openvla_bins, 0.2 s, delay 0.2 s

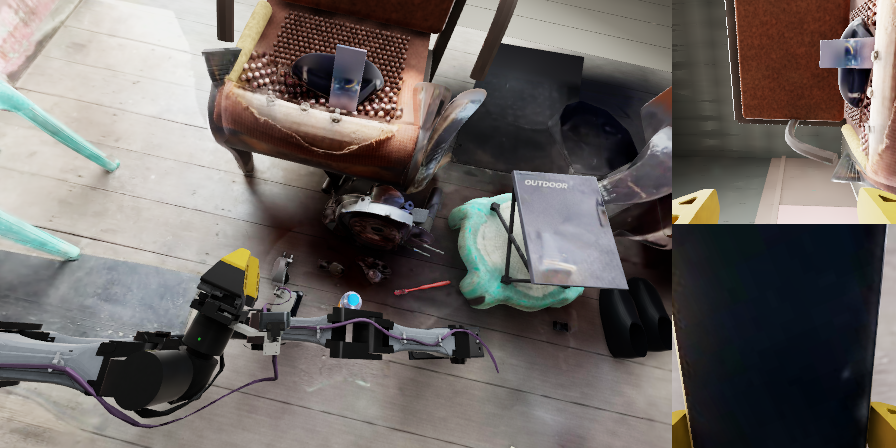R -165 298 945, 4 17 99, 96 26 -9, 67. L -133 56 462, 40 -87 30, -6 30 95, 56. Camera 1057, 7 -36 -93

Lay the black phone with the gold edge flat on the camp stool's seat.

128 127 128 128 128 128 165 128 128 128 128 128 128 154
